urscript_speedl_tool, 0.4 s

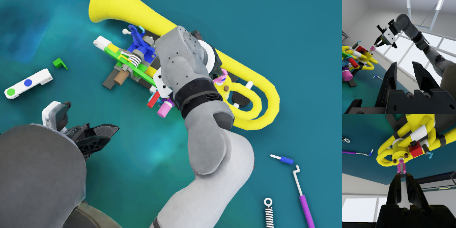R 85 737 367, 43 87 23, -39 -5 92, 9. L -112 749 251, 85 -52 9, -30 -61 -73, 32. Camera 949, 0 93 36, 100 0 0

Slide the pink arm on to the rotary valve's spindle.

speedl(in_tool([0.011, 0.000, 0.017, 0.00, 0.00, 0.00]), a=5) # right
rq_move(255) # right
speedl(in_tool([0.000, 0.000, 0.000, 0.00, 0.00, 0.00]), a=5) # left
rq_move(157) # left
